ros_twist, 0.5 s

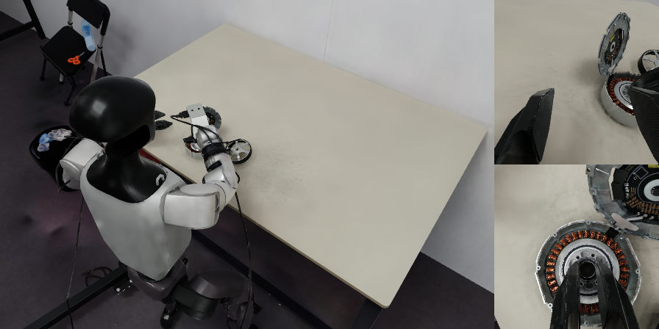R 359 110 38, 45 54 -71, 77 -64 0, 15. L 347 223 92, 80 -54 -26, -52 -84 16, 61. Camera -327 -442 877, 59 33 -74, 48 -88 -1

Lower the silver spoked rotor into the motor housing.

right_twist: {linear: {x: 0.014, y: -0.100, z: 0.024}, angular: {x: -0.07, y: -0.30, z: -0.13}}
right_gripper: {position: 0.026}
left_twist: {linear: {x: 0.000, y: 0.000, z: 0.000}, angular: {x: 0.00, y: 0.00, z: 0.00}}
left_gripper: {position: 0.060}
